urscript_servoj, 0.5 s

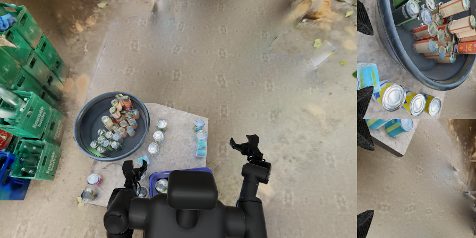R joints 8 -7 -18 -116 11 47 41, 475 -334 184, 77 22 -60, 26 -96 -1, 95. L joints 52 1 12 -144 15 40 7, 263 308 158, 72 14 -68, 20 -98 1, 84. Camera 53 41 1378, 39 2 -92, 8 -100 2
servoj([0.1410, -0.1303, -0.3160, -2.0208, 0.1958, 0.8124, 0.7162]) # right
rq_move(0) # right
servoj([0.9086, 0.0118, 0.2137, -2.5094, 0.2669, 0.7022, 0.1139]) # left
rq_move(29) # left

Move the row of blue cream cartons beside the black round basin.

servoj([0.8090, 0.0360, 0.0772, -2.4935, 0.3721, 0.7599, 0.4093]) # left
rq_move(28) # left
